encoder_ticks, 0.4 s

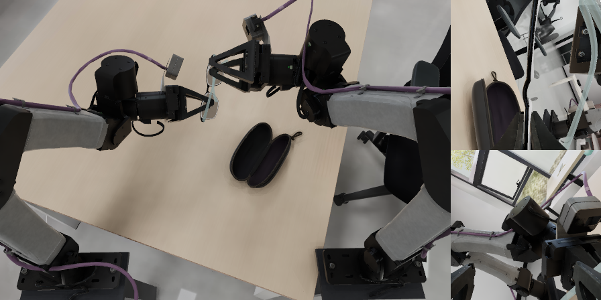R joints 25 99 51 53 -62 66, 315 6 283, 3 100 5, 48 2 -88, 75. L joints -23 98 40 40 56 -44, 314 29 174, 18 -97 -18, -46 -25 85, 4. Camera -77 -2 727, 45 -1 -89, -2 -100 0
2338,3171,2633,2648,1337,2802,75,1790,3168,2503,2499,2681,1543,4

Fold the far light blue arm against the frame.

2367,3209,2587,2733,1375,2785,75,1790,3168,2503,2499,2681,1543,0
